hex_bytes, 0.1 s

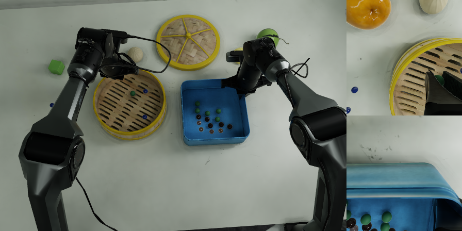R 205 830 381, 1 100 -8, 100 -1 5, 3. L -169 757 411, 3 99 16, 98 0 -18, 15. Camera 855, -1 94 35, 100 1 0

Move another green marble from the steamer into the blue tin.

800800800800800800FFF8038B97E07FC8167FEE94
